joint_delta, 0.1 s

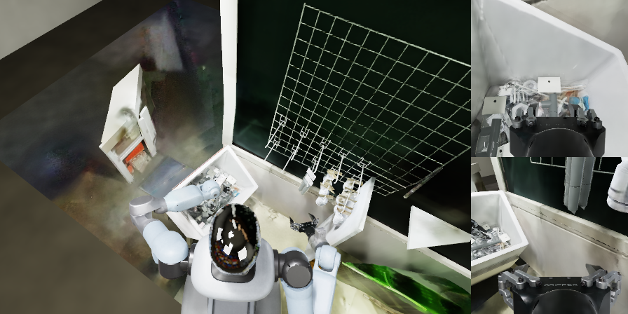R joints -110 78 71 135 17 -32 -40, 300 -325 556, 78 23 -58, 27 -96 -2, 104. L joints 8 -50 54 -94 -76 38 -32, 524 84 372, 48 -20 -85, -58 -80 -14, 57. Camera -115 -4 1821, 51 2 -86, 7 -100 1

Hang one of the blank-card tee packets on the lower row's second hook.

L461496552519472477507501
